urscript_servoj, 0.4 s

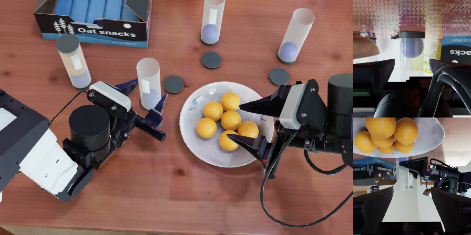R joints 13 84 38 6 -46 -30, 300 -94 121, 32 84 -44, -93 37 4, 58. L joints -33 119 34 73 0 0, 396 66 50, 84 -50 -22, 51 86 -1, 61. Camera -3 6 741, 44 1 -90, 4 -100 1
servoj([0.2288, 1.4676, 0.6575, 0.0981, -0.8009, -0.5300]) # right
rq_move(86) # right
servoj([-0.5679, 2.0835, 0.5915, 1.2778, 0.0067, -0.0081]) # left
rq_move(77) # left

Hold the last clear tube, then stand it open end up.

servoj([0.2299, 1.3848, 0.3693, 0.6596, -1.0491, -0.3344]) # right
rq_move(85) # right
servoj([-0.5678, 2.0894, 0.5863, 1.2891, 0.0240, -0.0043]) # left
rq_move(63) # left
